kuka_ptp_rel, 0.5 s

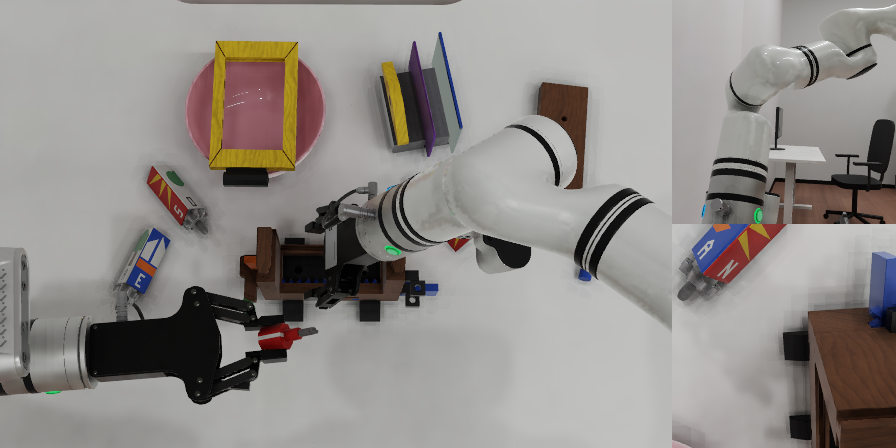R joints 66 106 -141 -46 -87 -51 -55, 368 24 84, 0 44 -90, -100 0 0, 62. L joints -21 -92 138 45 15 82 312, 265 58 247, 9 -100 -4, -99 -9 6, 19. Camera 165 5 950, 27 0 -96, 0 -100 0

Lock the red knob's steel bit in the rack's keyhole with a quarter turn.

R: PTP_REL {A1 0.70, A2 3.32, A3 0.46, A4 5.22, A5 0.58, A6 0.83, A7 -2.97}
R: GRIP(61.9)
L: GRIP(0.0)
